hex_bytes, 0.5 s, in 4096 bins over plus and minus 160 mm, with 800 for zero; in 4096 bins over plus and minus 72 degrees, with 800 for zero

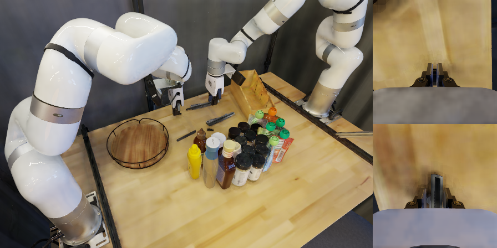R 130 673 857, 0 100 0, 38 0 -92, 25. L -49 659 757, -2 100 0, -29 -1 96, 5. Camera 690, 0 70 72, 100 0 0

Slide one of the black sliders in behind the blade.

800800800800800800FFF74D8F980880B7ED754F9A
